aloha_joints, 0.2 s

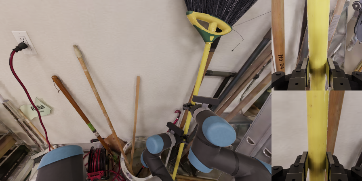R joints -207 -126 112 -142 -85 -6, 423 -292 915, 85 -34 -40, -34 -94 7, 22. L joints -248 -86 116 -188 -87 -14, 375 -282 708, 40 -84 -38, -84 -49 20, 22. Camera 19 72 1287, 83 -7 -56, -5 -100 4
[-4.327, -1.500, 2.028, -3.279, -1.520, -0.246, 0.26, -3.606, -2.194, 1.946, -2.477, -1.492, -0.113, 0.26]

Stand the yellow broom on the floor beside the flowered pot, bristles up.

[-4.315, -1.437, 2.089, -3.401, -1.540, -0.253, 0.14, -3.558, -2.196, 2.058, -2.586, -1.549, -0.099, 0.14]
